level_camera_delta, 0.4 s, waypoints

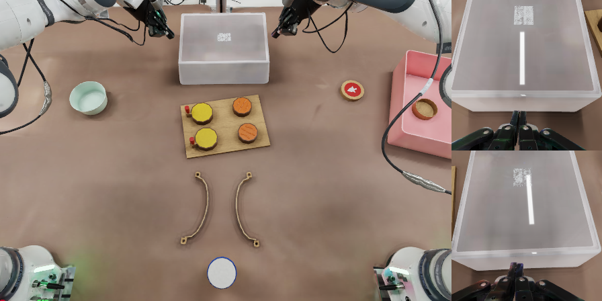R 167 743 722, -50 87 -2, -1 2 100, 0. L -195 752 727, 50 87 1, 1 1 -100, 0. Camera 867, 0 93 37, 100 0 0

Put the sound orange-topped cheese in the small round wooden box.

R443481389495526474567 L498486496499499501500
